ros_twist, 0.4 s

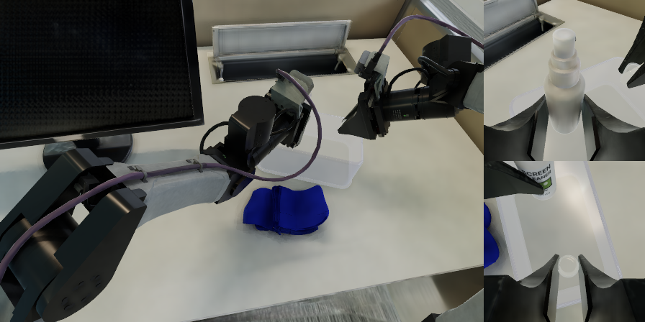R 431 -303 132, 47 66 -58, 82 -57 1, 21. L 461 -204 143, 68 -74 -2, -74 -68 0, 36. Camera 58 -6 576, 55 -11 -83, -12 -99 6

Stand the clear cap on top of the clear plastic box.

right_twist: {linear: {x: 0.000, y: 0.001, z: 0.003}, angular: {x: 0.00, y: 0.00, z: 0.00}}
right_gripper: {position: 0.000}
left_twist: {linear: {x: 0.002, y: 0.000, z: 0.005}, angular: {x: -0.02, y: -0.01, z: 0.00}}
left_gripper: {position: 0.000}
